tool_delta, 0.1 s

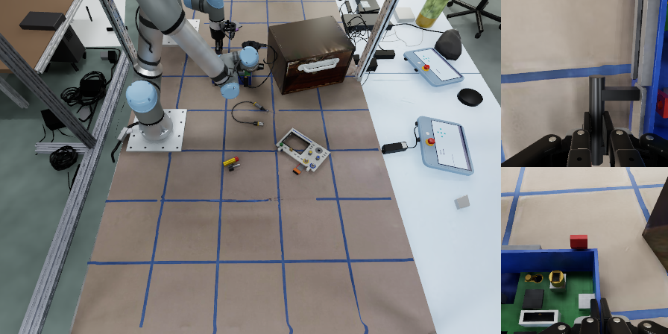R 2 952 1127, 4 77 64, 100 0 -6, 5. L -170 959 1247, -1 100 -1, -6 -1 -100, 14. Camera 1006, 0 87 49, 100 0 0

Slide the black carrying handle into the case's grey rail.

R500500500500500500495 L506501499500500500486
